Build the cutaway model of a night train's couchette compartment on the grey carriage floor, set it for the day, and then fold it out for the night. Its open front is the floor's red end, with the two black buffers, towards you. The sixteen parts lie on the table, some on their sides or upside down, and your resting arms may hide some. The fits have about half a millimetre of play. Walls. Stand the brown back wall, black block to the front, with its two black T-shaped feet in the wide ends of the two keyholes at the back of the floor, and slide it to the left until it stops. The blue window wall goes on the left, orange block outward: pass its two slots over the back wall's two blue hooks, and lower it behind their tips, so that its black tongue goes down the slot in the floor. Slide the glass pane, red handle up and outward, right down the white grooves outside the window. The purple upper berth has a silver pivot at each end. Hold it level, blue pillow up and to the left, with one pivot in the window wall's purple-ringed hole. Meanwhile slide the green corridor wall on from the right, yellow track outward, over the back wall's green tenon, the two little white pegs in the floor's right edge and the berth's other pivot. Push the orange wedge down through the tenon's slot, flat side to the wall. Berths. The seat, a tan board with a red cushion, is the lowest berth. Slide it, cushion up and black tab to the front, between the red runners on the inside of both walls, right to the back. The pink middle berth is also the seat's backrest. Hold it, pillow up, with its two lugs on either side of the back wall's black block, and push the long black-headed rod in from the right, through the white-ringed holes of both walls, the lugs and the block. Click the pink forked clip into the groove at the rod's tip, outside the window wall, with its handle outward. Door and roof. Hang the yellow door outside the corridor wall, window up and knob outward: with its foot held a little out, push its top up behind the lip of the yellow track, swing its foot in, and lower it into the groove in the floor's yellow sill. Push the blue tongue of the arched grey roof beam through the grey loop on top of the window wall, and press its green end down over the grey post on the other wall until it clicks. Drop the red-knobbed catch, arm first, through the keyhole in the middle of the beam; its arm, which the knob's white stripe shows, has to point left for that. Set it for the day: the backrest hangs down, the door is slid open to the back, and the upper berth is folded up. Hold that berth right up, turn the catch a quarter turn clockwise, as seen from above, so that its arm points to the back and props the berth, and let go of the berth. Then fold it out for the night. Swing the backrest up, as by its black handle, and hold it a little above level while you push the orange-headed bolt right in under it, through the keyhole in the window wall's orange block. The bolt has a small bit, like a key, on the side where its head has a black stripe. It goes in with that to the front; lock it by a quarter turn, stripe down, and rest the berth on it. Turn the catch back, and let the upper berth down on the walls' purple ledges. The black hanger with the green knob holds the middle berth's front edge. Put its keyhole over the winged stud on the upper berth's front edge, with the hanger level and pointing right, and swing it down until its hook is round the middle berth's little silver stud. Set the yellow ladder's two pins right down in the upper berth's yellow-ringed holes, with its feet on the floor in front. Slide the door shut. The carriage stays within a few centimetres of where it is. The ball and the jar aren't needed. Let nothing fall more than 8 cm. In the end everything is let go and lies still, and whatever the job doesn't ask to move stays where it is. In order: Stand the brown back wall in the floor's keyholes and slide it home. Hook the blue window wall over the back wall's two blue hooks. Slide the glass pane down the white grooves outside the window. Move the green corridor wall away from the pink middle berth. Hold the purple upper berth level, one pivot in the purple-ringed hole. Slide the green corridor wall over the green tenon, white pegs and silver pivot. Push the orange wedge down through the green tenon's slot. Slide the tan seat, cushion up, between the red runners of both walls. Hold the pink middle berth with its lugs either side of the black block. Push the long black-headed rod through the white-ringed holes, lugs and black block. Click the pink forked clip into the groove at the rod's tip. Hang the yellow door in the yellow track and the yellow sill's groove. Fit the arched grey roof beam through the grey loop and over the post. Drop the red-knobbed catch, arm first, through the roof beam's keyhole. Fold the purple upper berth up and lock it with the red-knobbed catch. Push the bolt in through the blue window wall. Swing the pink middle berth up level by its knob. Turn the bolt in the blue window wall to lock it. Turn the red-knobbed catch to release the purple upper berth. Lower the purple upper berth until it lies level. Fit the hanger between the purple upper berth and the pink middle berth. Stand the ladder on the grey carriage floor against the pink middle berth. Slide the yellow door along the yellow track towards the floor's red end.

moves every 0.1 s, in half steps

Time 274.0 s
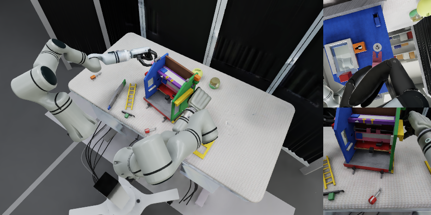C556 R539709411467555577561450562018e537656334 L488700455573526437568475569016e388644418

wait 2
L504500496
L509500493
L511500491
L511500491
